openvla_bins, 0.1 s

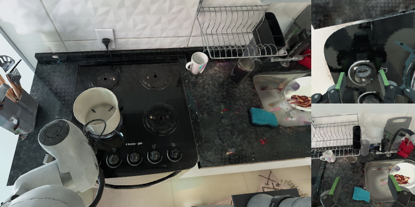R 567 -117 473, -12 -47 87, 99 -5 11, 85. L -248 226 730, -5 47 88, 5 -88 48, 62. Camera 776, 5 -47 -88

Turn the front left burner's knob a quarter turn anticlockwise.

128 128 128 128 128 128 253 128 129 128 127 128 127 65
